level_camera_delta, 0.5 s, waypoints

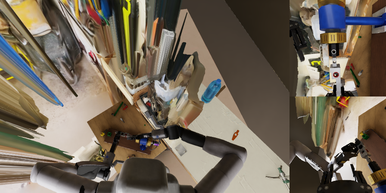R -73 1013 259, -92 38 -5, 34 87 37, 44. L -159 1111 312, 28 13 95, -4 99 -13, 11. Camera 1202, 1 88 47, 100 -1 0

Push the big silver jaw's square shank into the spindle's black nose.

R500500500500500500501 L510500498500500500489
